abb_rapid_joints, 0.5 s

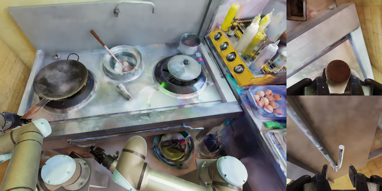R joints 162 0 84 -264 -103 -66, 153 344 -117, 51 86 -1, -35 20 -91, 44. L joints 119 -120 148 -147 -94 52, 247 640 166, 45 19 -88, 32 88 35, 36. Camera -86 13 944, 53 0 -85, 0 -100 1
T_ROB_R: MoveAbsJ [162.1,-0.4,83.8,-264.1,-103.0,-65.6], vmax, fine, tool0;
T_ROB_R: g_MoveTo 44.3;
T_ROB_L: MoveAbsJ [119.2,-119.9,148.1,-146.9,-93.8,52.3], vmax, fine, tool0;
T_ROB_L: g_MoveTo 35.6;

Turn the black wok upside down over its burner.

T_ROB_L: MoveAbsJ [121.1,-122.9,143.7,-138.5,-95.5,55.0], vmax, fine, tool0;
T_ROB_L: g_MoveTo 0.1;
